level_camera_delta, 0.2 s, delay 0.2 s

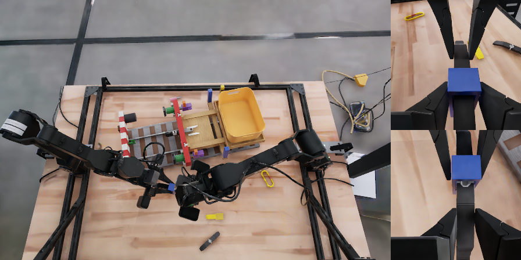R -49 901 194, -51 85 13, 25 0 97, 15. L -100 908 206, 84 50 -21, -24 1 -97, 25. Camera 1017, -1 90 43, 100 1 0

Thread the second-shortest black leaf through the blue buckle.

R491502502500500499485 L500500500500500500475
